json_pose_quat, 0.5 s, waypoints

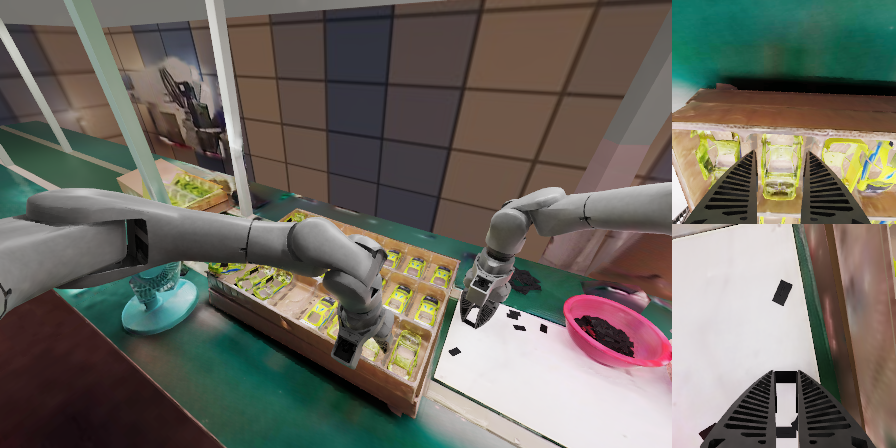R 542 -354 22, 0 0 -100, 69 73 0, 27. L 434 -55 90, 30 -16 -94, 48 88 0, 64. Base. Camera 49 24 670, 84 0 -54, 0 -100 -1
{"right": {"position": [0.542, -0.354, 0.022], "rotation": [0.001, -0.369, -0.929, -0.002], "gripper": 0.027}, "left": {"position": [0.434, -0.055, 0.090], "rotation": [0.169, 0.245, 0.954, -0.041], "gripper": 0.064}, "base": [0.000, 0.000, 0.000]}

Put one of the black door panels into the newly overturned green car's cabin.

{"right": {"position": [0.532, -0.334, 0.092], "rotation": [0.002, -0.369, -0.929, -0.001], "gripper": 0.025}, "left": {"position": [0.434, -0.045, 0.140], "rotation": [0.170, 0.244, 0.954, -0.043], "gripper": 0.065}, "base": [0.000, 0.000, 0.001]}
